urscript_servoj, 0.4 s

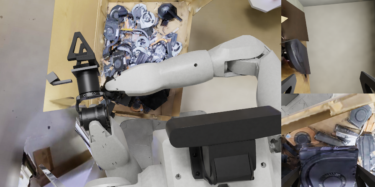R joints -52 -8 96 100 38 -38 93, 284 179 97, -5 -9 -99, 54 83 -10, 74. L joints -24 -9 8 -154 88 12 -40, 410 251 456, 100 5 -3, 4 -8 100, 89. Camera 178 121 1222, 9 -1 -100, -15 -99 0
servoj([-0.9096, -0.1350, 1.6748, 1.7407, 0.6698, -0.6579, 1.6163]) # right
rq_move(46) # right
servoj([-0.4110, -0.1607, 0.1481, -2.6823, 1.5351, 0.2166, -0.7066]) # left
rq_move(3) # left

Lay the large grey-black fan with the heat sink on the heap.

servoj([-0.9946, -0.2193, 1.6703, 1.6992, 0.6479, -0.5246, 1.5215]) # right
rq_move(163) # right
